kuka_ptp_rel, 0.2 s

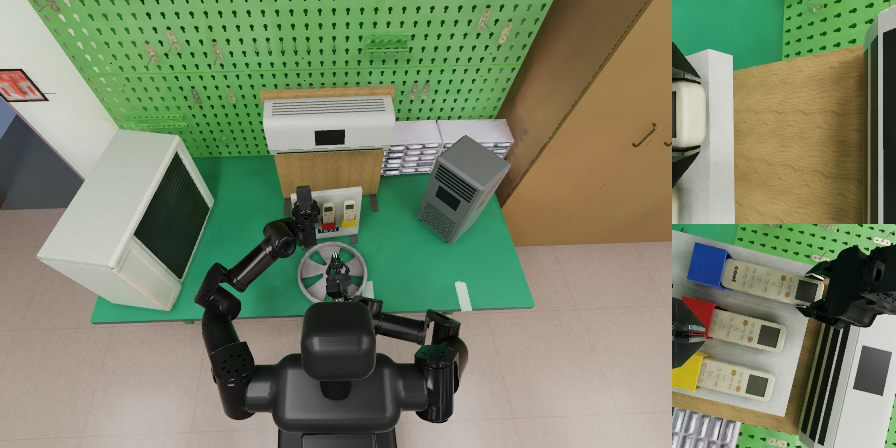R joints -31 -29 81 -101 -24 0 -69, 479 1 214, 99 12 12, 9 -97 23, 0. L joints -57 29 -55 -95 92 32 72, 646 113 319, 86 10 -50, 11 -99 -1, 46. Camera -94 -1 1394, 52 0 -86, 0 -100 0

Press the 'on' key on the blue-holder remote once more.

L: PTP_REL {A1 0.55, A2 -0.01, A3 -0.32, A4 0.12, A5 -0.71, A6 -0.56, A7 -0.49}
L: GRIP(0.0)
